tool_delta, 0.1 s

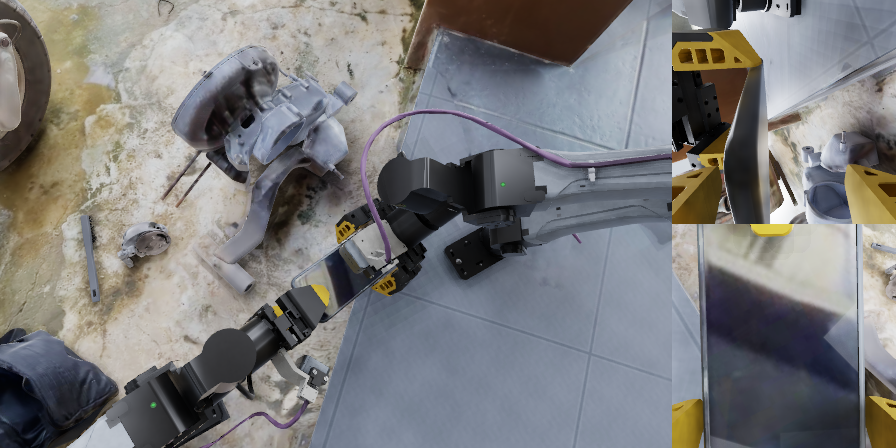R 37 649 102, -63 67 -39, -60 -9 80, 78. L -35 633 41, 69 47 56, -42 88 -21, 59. Camera 976, 0 97 24, 100 0 0

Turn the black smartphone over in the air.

R500500500500500500459 L500486504507499500501
